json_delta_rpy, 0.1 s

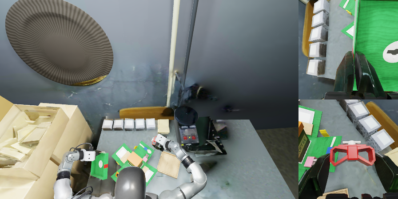R 360 -119 181, 53 63 -58, 83 -52 19, 62. L 285 242 207, 35 -67 -66, -87 3 -49, 3. Camera -50 -46 1071, 66 -4 -75, -4 -100 1

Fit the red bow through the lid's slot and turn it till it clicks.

{"right": {"position": {"x": -5.5, "y": 11.1, "z": 9.3}, "rotation": {"roll": -0.3, "pitch": -1.3, "yaw": 5.3}, "grip": 0.25}, "left": {"position": {"x": 5.8, "y": -18.3, "z": 9.5}, "rotation": {"roll": -5.8, "pitch": -0.7, "yaw": 0.5}, "grip": 0.00}}
